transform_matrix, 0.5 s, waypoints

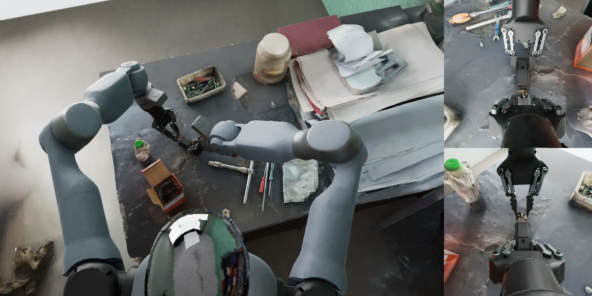R 522 115 19, 25 43 -87, 87 -50 0, 34. L 555 177 27, -21 -39 -89, -88 48 0, 24. Camera -20 -28 1235, 41 2 -91, 8 -100 1
right matrix: 0.435 0.865 0.249 0.522 0.751 -0.501 0.430 0.115 0.496 0.000 -0.868 0.019; gripper: 0.034
left matrix: -0.432 -0.877 -0.211 0.555 -0.784 0.481 -0.394 0.177 0.447 -0.004 -0.895 0.027; gripper: 0.024

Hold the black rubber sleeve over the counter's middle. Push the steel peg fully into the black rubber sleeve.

right matrix: 0.421 0.873 0.245 0.522 0.756 -0.487 0.437 0.115 0.501 0.001 -0.866 0.016; gripper: 0.000
left matrix: -0.436 -0.874 -0.215 0.555 -0.779 0.486 -0.396 0.177 0.450 -0.006 -0.893 0.023; gripper: 0.000
